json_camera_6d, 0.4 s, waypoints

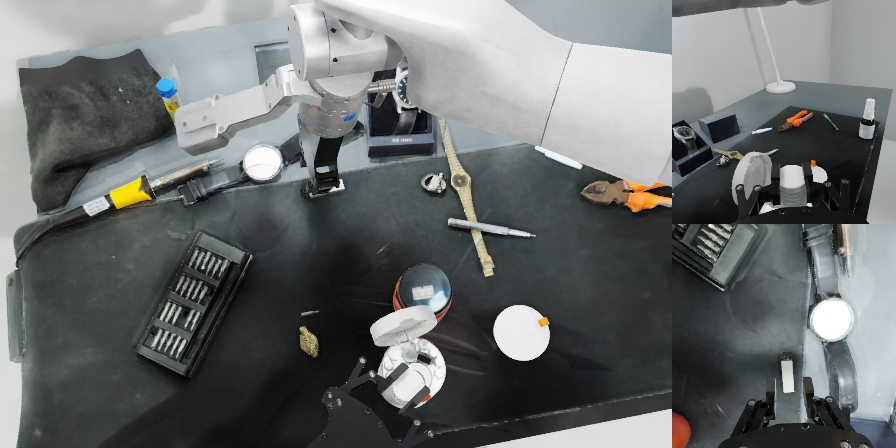R -27 -59 818, -14 35 93, -23 -92 31, 25. L 62 147 656, 73 -64 24, 68 69 -23, 21. Camera 817, 0 -33 -94
{"right": {"position": [-0.027, -0.059, 0.818], "rotation": [-0.962, 0.171, -0.214, -0.233, -0.920, 0.314], "gripper": 0.025}, "left": {"position": [0.062, 0.147, 0.656], "rotation": [0.017, -0.335, -0.942, 0.681, 0.694, -0.235], "gripper": 0.021}}

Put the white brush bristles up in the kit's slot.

{"right": {"position": [-0.028, -0.045, 0.858], "rotation": [-0.955, 0.204, -0.217, -0.267, -0.909, 0.320], "gripper": 0.024}, "left": {"position": [0.079, 0.143, 0.688], "rotation": [0.020, -0.357, -0.934, 0.737, 0.636, -0.227], "gripper": 0.000}}
